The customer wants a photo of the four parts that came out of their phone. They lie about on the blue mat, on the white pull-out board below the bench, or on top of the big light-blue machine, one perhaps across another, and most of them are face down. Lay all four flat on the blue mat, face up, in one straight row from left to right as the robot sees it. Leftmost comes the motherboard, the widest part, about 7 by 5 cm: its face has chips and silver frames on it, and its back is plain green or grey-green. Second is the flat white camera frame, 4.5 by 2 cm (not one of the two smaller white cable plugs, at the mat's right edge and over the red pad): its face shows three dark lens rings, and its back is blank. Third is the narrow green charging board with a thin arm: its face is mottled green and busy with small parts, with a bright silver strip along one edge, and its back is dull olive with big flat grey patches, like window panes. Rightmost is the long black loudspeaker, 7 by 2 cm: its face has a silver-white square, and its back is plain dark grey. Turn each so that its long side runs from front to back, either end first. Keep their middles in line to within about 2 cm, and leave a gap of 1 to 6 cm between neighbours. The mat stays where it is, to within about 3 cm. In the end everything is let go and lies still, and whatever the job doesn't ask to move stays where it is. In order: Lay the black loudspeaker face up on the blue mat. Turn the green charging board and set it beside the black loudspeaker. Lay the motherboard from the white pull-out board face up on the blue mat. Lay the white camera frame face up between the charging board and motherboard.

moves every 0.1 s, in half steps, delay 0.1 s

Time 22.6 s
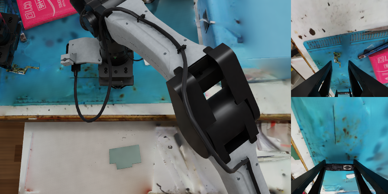C570 R497711339500600500500500600066 L441705344500600498515502599040

R500504500498500500520 L496536485
R500502500500500500520 L495536491
R492480511504500503513 L497532494498498500500
R487460518507500507500 L497528494
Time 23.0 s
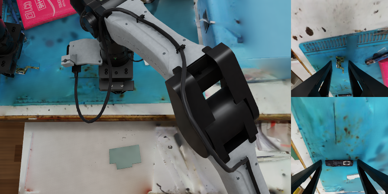C570 R498712339501600499500501600085 L441711342500600496515504599040

R487448508509512507500 L497520494496498499500
R486442496509522507500 L499520492
R491438479509534507500 L499520492496498499469
R493430467509544507500 L497522490494498499469
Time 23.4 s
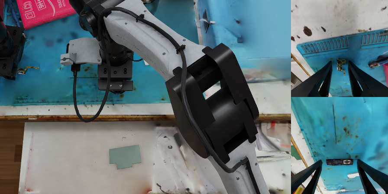C570 R498711337502600498505502600085 L441712343501600498515502599025

R497430453511558510500 L497522481490498501485
R497438447511572510500 L497522481490498501492
R500450443511582510500 L497522481490498501492
R500458443511588508500 L497522481490498501491
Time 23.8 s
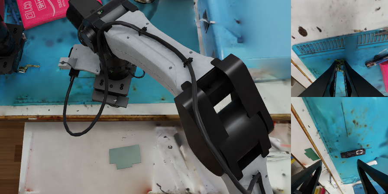C570 R499706326502600499532500595085 L441712343501600498515502599019

R502464444511590508500 L494492497498498502490
R501466448511592510500 L492462515506498503490
R501470448513592510500 L512444516506510503490
R502472446513592510500 L533426521508524501490
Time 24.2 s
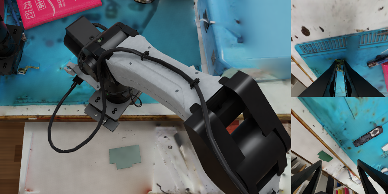C570 R501706315503600500567498574085 L441711341500600494515506599019

R502476444513592510500 L567424528512558500490
R502480444512592512500 L597426530514590498490
R501488452512586512500 L609432528514610498490
R500496456510580512500 L607436527517620496490
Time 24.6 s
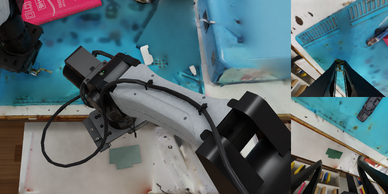C570 R502708303503600502590496543085 L455707341498600491550508586019

R499502464510572512500 L605444527515622494490
R501504468509564509500 L604452523513624494490
R496504485509546509500 L602462522511616493490
R492502501509530509500 L600476518509608495490
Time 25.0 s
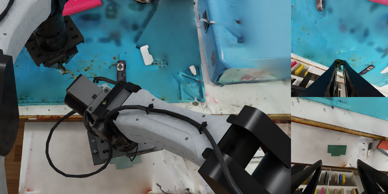C570 R503713295503600502599496516085 L472703341497600495591504541019

R491500509509518507500 L587490516507582495490
R493502509509512507500 L574494517507560495490
R493506507507508505500 L548506521507534495490
R495508505506506503500 L529516526509516495490
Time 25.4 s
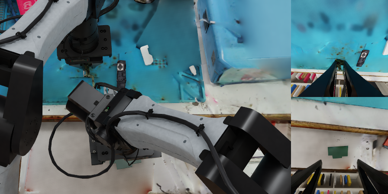C570 R503716295501600505599499510085 L484706339496600494600504505019

R495506505506506503500 L516520527509508495490
R497506504504506501500 L513518522507504495490
R499506504504506501500 L508512513505502497490
R497504506504506501500 L507508509
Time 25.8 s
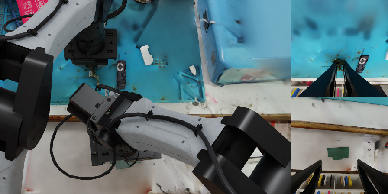C570 R502717295500600505600499509085 L485711342497600496600503502019

R497502506 L507500507
R497500506 L507494509505500497490
R495498505504504503500 L507494509
R495496505 L507494509505500497490
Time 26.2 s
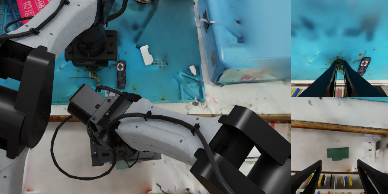C570 R502718295500600505600499509085 L485712342497600496600503502019

R495496505 L507494509505500497490
R497496506 L507494509
R497496504 L505494509
R498496502 L505494509
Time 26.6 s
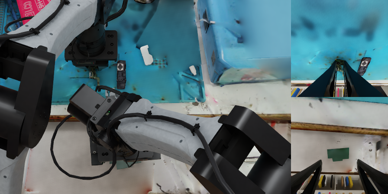C570 R502718296500600506600499508085 L485712342497600496600503502019

R498496502 L505494507
R498496502 L505494507
R498496502 L505494507
R498496502 L505494507
L505494507
L505494507
L503494506
L503494506
L503494506
L503494506
R498516500 L503490506
R496534497 L503488506
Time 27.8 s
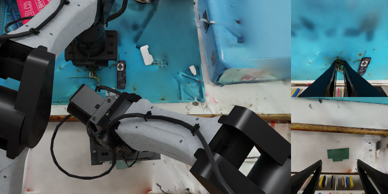C570 R501718296499600507600501507085 L485712342497600496600503502019

R503544492 L503488506504500499520
R510548485497498494500 L505486507504500499520
R514540486495498491500 L510468516509500495513
R514528488495500491500 L514448514507500493500
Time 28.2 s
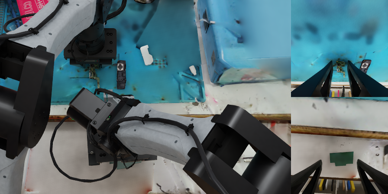C570 R500722296497600509600502508085 L485712344496600499600504502037

R511520493497500494500 L513426506517500476500
R511518493497500494500 L516404502528502458500
R511520493497500494500 L517386478548510432512
R511518491495500493500 L513378463563518414512
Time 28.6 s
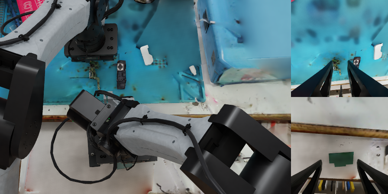C570 R501722296498600509600502508085 L487704346514598517599485500043

R511526493495500495500 L508412455539518435506
R507532495 L514450456511518463500
R509528495 L520480473499514482500
R511518493497500495500 L513486482497508490500
